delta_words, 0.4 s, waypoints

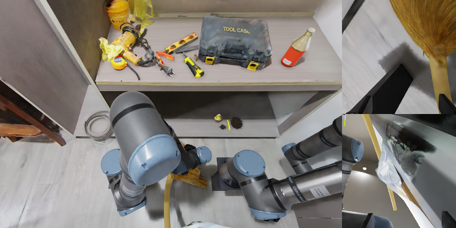R 397 915 19, -85 -29 -45, 34 34 -87, 88. L -16 1037 247, -50 86 4, 68 43 -59, 88. Camera 622, -1 87 50, 100 1 0

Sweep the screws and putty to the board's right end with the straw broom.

R right 0 tipaway 0 L right 34 down 124 near 45 cw 12 tipleft 1
